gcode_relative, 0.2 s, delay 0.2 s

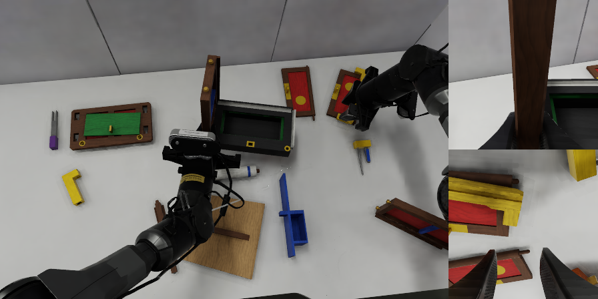R 503 -315 73, 16 25 -95, -93 37 -6, 34. L 445 11 146, 92 -19 -35, -21 -98 -2, 16. Camera 156 6 760, 37 -4 -93, -9 -100 1

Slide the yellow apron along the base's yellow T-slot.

T1 G91 G1 X1.3 Y-5.3 Z-2.2 A1.3 B0.4 C-2.7 S32.8
T2 G91 G1 X0.0 Y0.0 Z0.0 A0.0 B0.0 C0.0 S0.0
